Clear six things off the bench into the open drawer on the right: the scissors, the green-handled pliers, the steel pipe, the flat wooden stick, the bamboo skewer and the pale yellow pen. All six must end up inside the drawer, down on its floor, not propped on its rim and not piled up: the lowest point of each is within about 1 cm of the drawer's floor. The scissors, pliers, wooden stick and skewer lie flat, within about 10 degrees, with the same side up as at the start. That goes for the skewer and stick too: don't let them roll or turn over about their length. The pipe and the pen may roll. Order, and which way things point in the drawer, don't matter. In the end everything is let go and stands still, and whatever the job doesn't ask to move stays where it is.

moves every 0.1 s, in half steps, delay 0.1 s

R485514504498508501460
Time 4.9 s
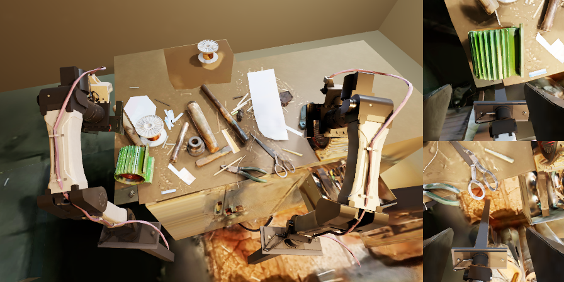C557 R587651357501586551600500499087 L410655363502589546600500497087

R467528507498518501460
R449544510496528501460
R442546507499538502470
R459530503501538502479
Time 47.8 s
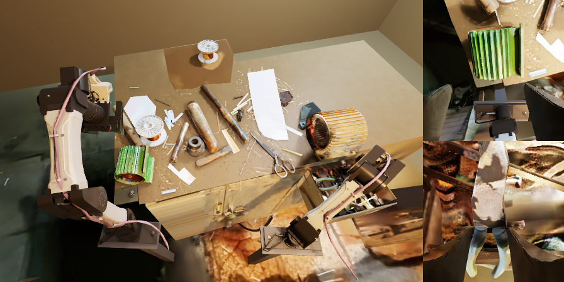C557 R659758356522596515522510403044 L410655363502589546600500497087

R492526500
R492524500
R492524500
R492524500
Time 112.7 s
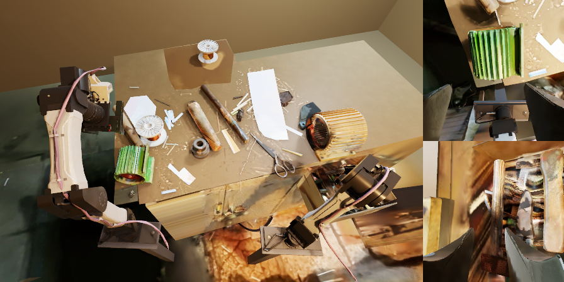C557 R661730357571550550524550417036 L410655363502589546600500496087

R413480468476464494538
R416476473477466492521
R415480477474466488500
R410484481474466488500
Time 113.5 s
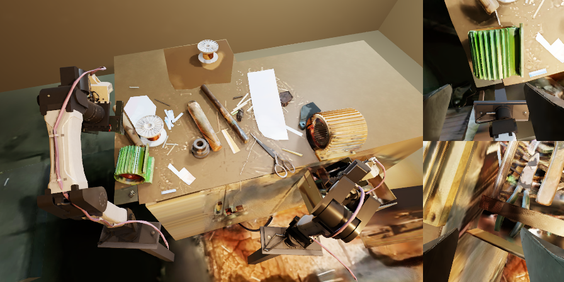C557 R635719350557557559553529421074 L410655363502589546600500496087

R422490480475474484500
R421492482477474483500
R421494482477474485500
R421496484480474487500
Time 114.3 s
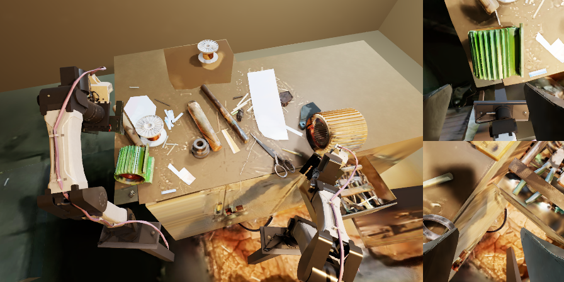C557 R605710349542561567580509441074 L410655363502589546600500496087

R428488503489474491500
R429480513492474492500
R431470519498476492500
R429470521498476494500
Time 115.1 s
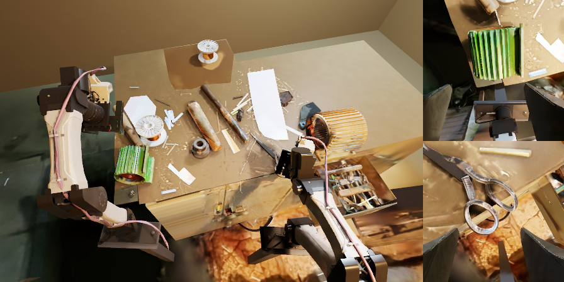C557 R576704353519564575597502474074 L410655363502589546600500496087

R423486523494472500500
R422486525494472500500
R420486526496472499500
R416488525496468499500
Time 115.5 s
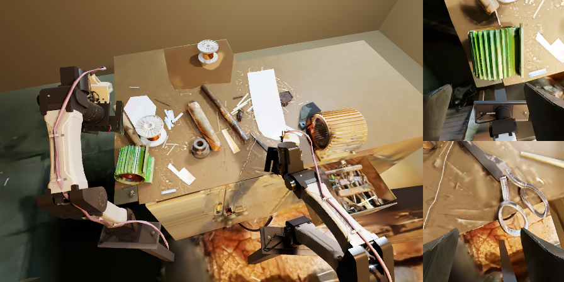C557 R563701356506566575600501491074 L410655363502589546600500496087

R416488527496468499500
R413488530496466501500
R411490530496464499500
R409490531496462499500
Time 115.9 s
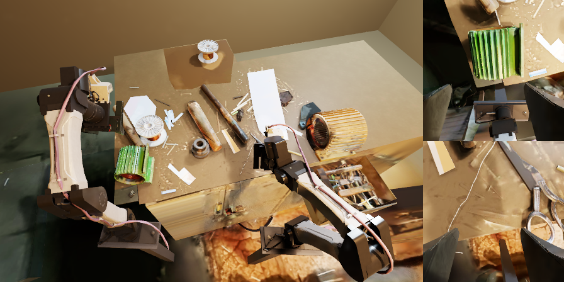C557 R549699360493567574600502508074 L410655363502589546600500496087

R407492531498462499500
R407494531498460499500
R409496531497460497500
R409500531497460497500
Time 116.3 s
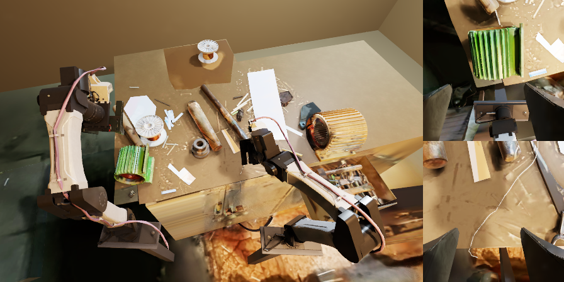C557 R535697365480568571597502525074 L410655363502589546600500496087

R407500531498458499500
R407502531498458499500
R405504532499458498500
R403504532499458498500
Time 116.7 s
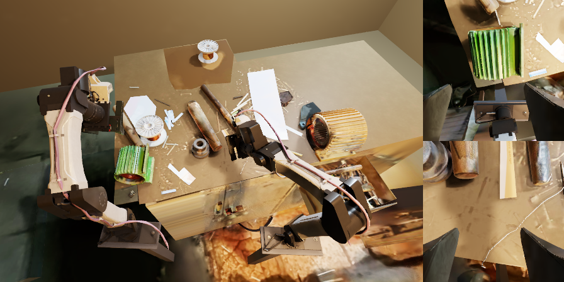C557 R522696371468568566591502542074 L410655363502589546600500496087

R407506531499458496500
R407508531499458496500
R407512531499456496500
R408516529499456496500
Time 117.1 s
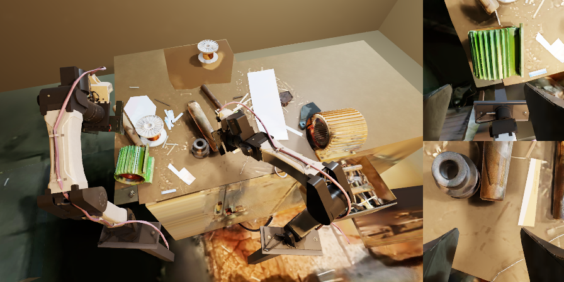C557 R508695377456567560581501558074 L410655363502589546600500496087

R412518526497456497500
R417518522497460497500
R427518520499464498500
R436520515499468498500
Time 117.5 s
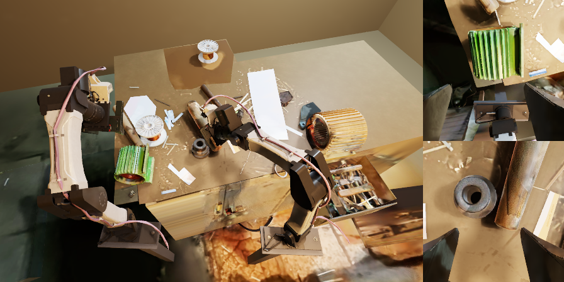C557 R495695383447567551570500572074 L410655363502589546600500496087

R453520509497474497500
R460522507497478497500
R464522506498480499500
R464522506498482499500
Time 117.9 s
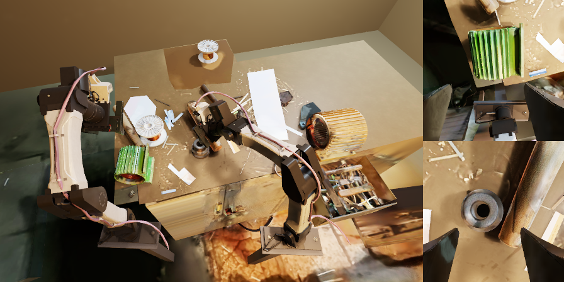C557 R489694385442567546562499578074 L410655363502589546600500496087

R468524503495484497500
R469524502495484497500
R470524504497484497500
R472524503497486497500
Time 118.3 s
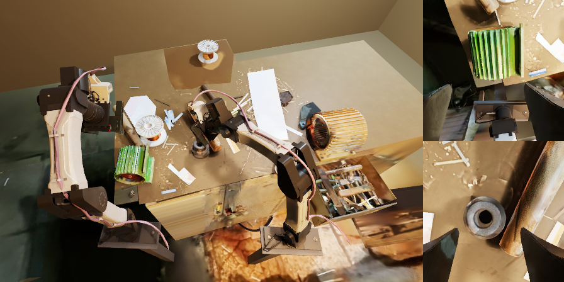C557 R486694387440567544558499581074 L410655363502589546600500496087

R473526501497486497500
R479526499495488497500
R485526498495490497500
R487526497496492499500
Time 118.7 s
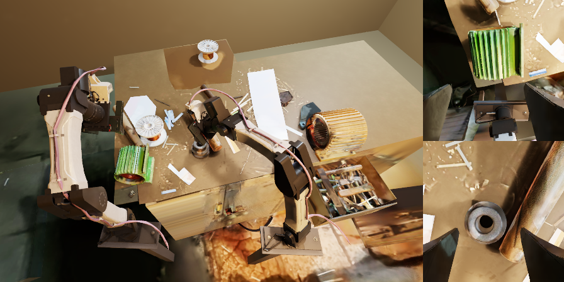C557 R484694388439567542555499583074 L410655363502589546600500496087

R489526497496494499500
R489526497495494497500
R489526497497494497500
R491522498498494499500
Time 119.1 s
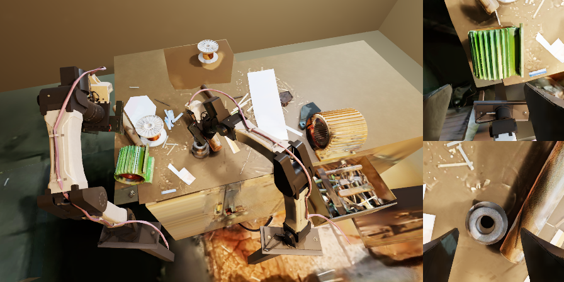C557 R483695387438567540554500584074 L410655363502589546600500496087

R493514498
R496504499
hold
hold
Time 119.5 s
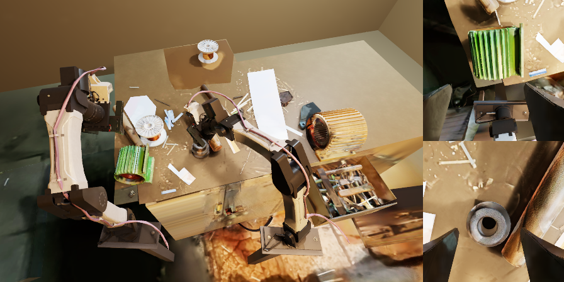C557 R482697387438568538553500585074 L410655363502589546600500496087

hold
hold
hold
R498524499
R497544497
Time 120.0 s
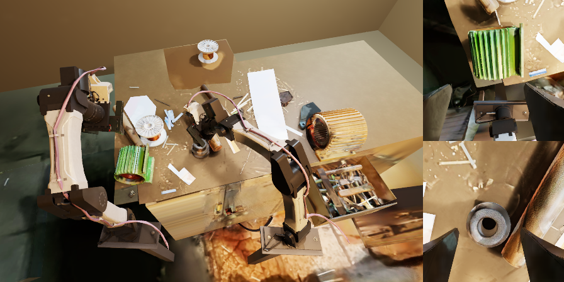C557 R482697388437567539552500585074 L410655363502589546600500496087

R501564487
R509572481492502492500
R512568482490502492500
R513556486492504494500
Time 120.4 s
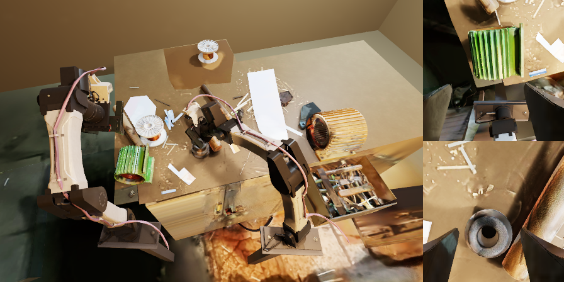C557 R480701388436565540552499586074 L410655363502589546600500496087

R513550488494504493500
R515548488494504493500
R515548488494504493500
R516546490494504493500
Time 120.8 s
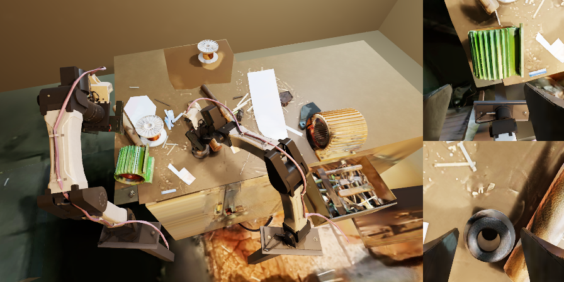C557 R479706388435565539551499586074 L410655363502589546600500496087

R516546490494504493500
R516546490494504493500
R516542490494504493500
R518536489492504494500
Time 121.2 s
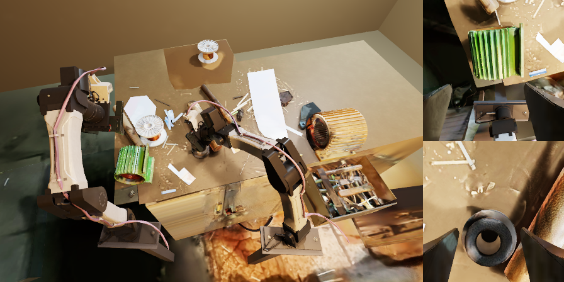C557 R479709388435565539551499586074 L410655363502589546600500496087

R516530490494504493500
R516526490494504493500
R516526490494504493500
R516526490495504495500
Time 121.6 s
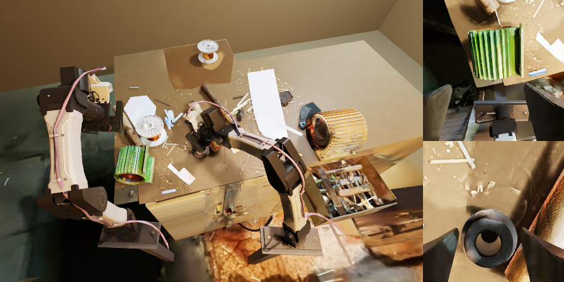C557 R479709388436566539551499586074 L410655363502589546600500496087

R514524490495504495500
R511514495
R504502501
hold
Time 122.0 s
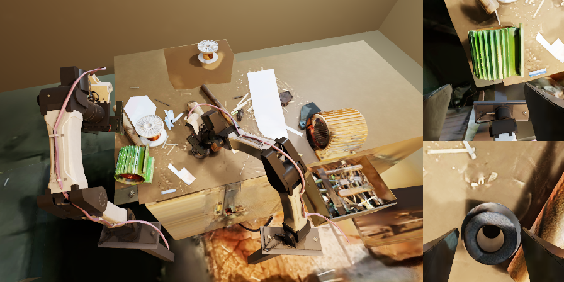C557 R481713386437568538552500586074 L410655363502589546600500496087

hold
hold
R502500499500500500475
R502500499500500500475
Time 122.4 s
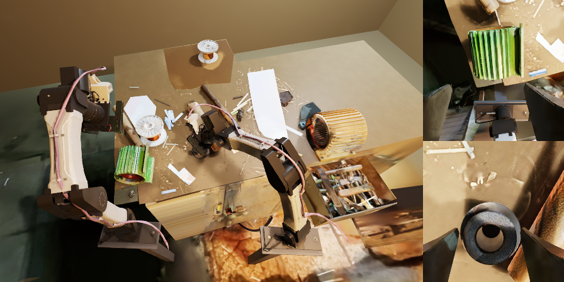C557 R481713386438568539553500585069 L410655363502589546600500496087

R502498499500500500486
R499498496498498501490
R499498496498498501490
R497498497498498501490
R488498501
R481496505
R475496509
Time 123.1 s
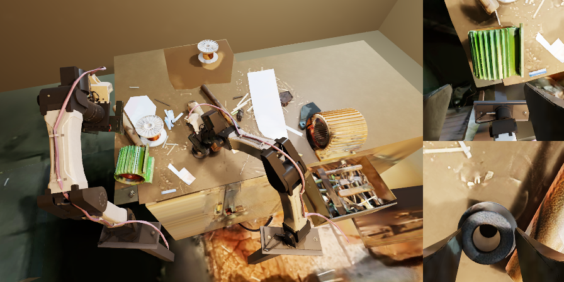C557 R481713387439569539553499585060 L410655363502589546600500496087

R475496509
R470496512
R464494514
R461494517503498505490
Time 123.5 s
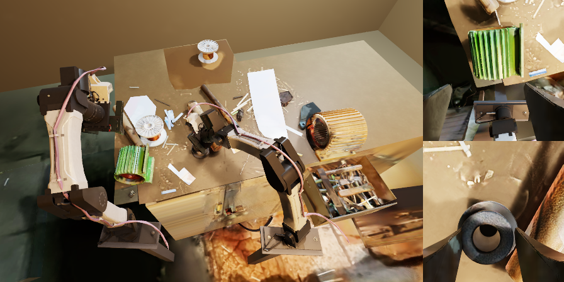C557 R481713387440570538553500585060 L410655363502589546600500496087

R461494515503498505490
R462494514503498505490
R468494511503498505490
R471494508503498505490
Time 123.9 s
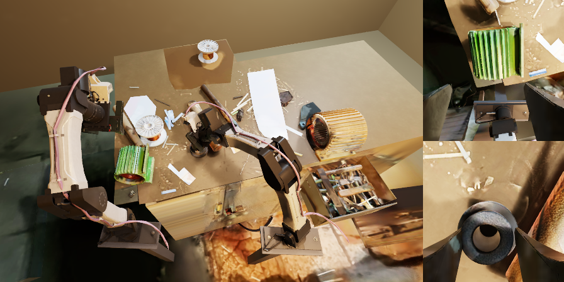C557 R479713388440570538554500584060 L410655363502589546600500496087

R473494507503498505490
R473494507503498505490
R473494507503498505490
R476494504
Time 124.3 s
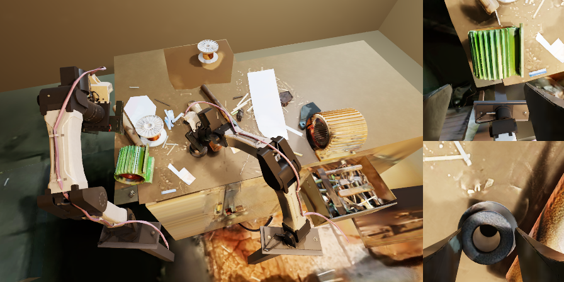C557 R478713389439570538554500584060 L410655363502589546600500496087

R478494504
R478494504
R482494503
R490494501
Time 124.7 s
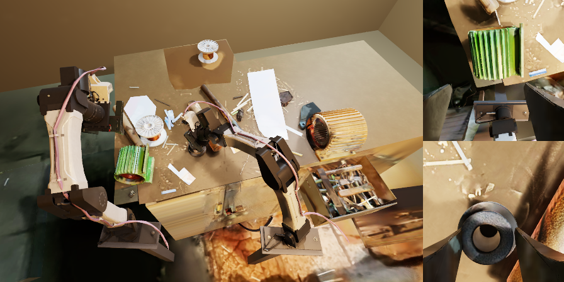C557 R477713389439569539554500584060 L410655363502589546600500496087

R494494500
R496496499
R496496499
R496496499
R496496499
R498496499
R498496499
R498496499
R498496499
R498496499
R498496499
R498496499
R498496499
R498496499500498500517
R498496499500498500517
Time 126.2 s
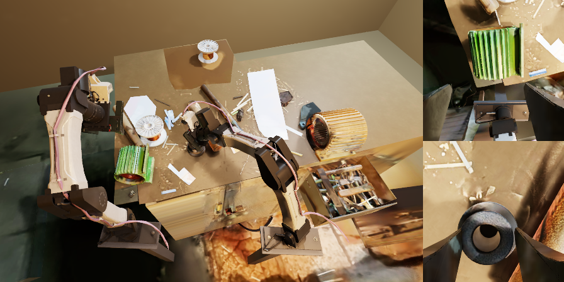C557 R476713390438568539553500585061 L410655363502589546600500496087

R500498500500500500513
R514502507
R514502507
R514504507
R514480505
R516456504
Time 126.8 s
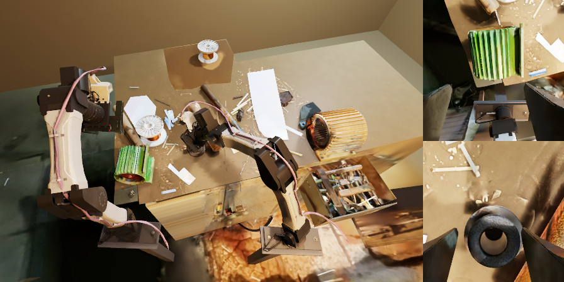C557 R474712389437568538552500586076 L410655363502589546600500496087

R521416501
R523380502
R544378503507508502475
R566386505509512504475
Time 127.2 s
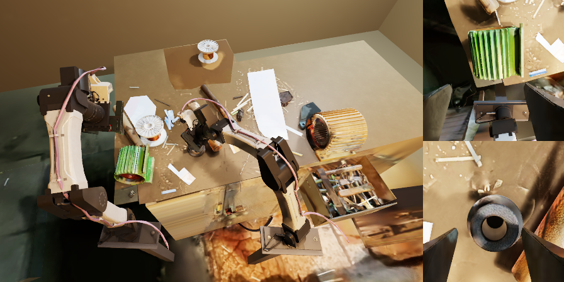C557 R477707386440573534552503586071 L410655363502589546600500496087

R574414507509516502486
R593452506503518497500
R607490496497520490500
R608506492495518489500
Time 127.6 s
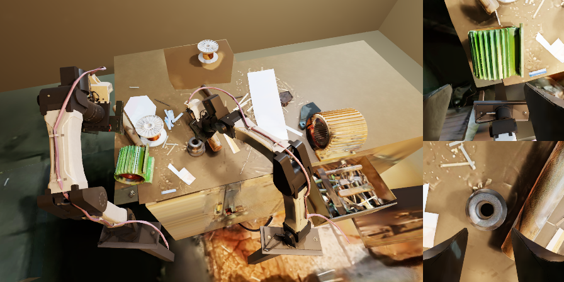C557 R485693387440569539556501583052 L410655363502589546600500496087

R610504493495520489500
R612498492497520488500
R608496492499518490500
R607500490499518490500
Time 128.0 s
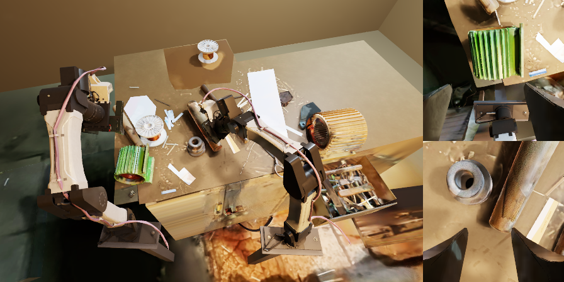C557 R499695386445573541562503578052 L410655363502589546600500496087

R611506489497518488500
R606510488497516488500
R608512487497516488500
R607514483497516488500
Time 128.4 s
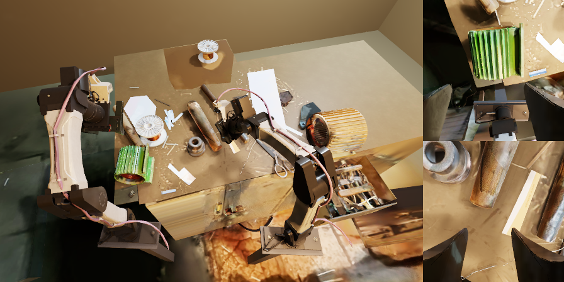C557 R513695386451575544568502573052 L410655363502589546600500496087

R602514481495516491500
R601518481495516491500
R602522479495514491500
R598524478495514489500
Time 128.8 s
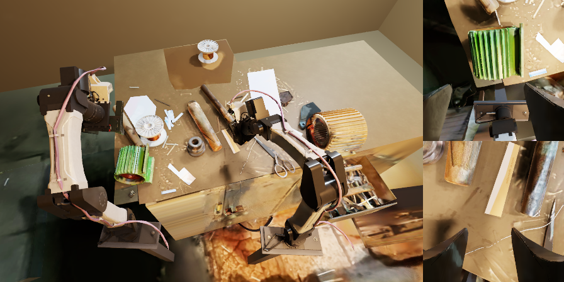C557 R527698385457578546574502567052 L410655363502589546600500496087

R598524478494512491500
R598526478494512491500
R597528476494512491500
R594530472494512491500
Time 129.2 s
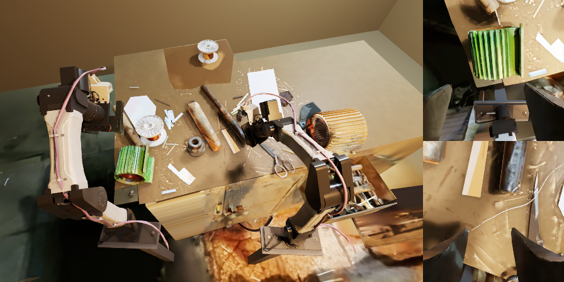C557 R541702384462580546579502561052 L410655363502589546600500496087

R594530472494512491500
R590528473494512491500
R588526474494512491500
R580524472496510493500
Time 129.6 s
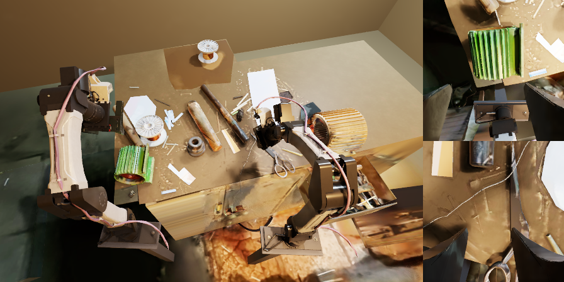C557 R555706383468583546583502556052 L410655363502589546600500496087

R571522472496508493500
R559518474496506493500
R546512479497504495500
R540512479497504495500
